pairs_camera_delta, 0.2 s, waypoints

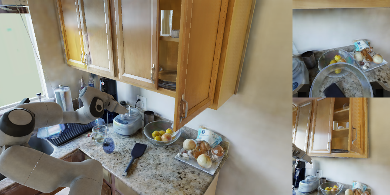R -144 67 1190, 68 35 65, 56 33 -76, 71. Camera 938, 0 -92 -40

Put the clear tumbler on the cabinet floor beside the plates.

position x=+49 y=-29 z=-37 rotation rx=-1.4 ry=+0.9 rz=+3.0 grip=-7
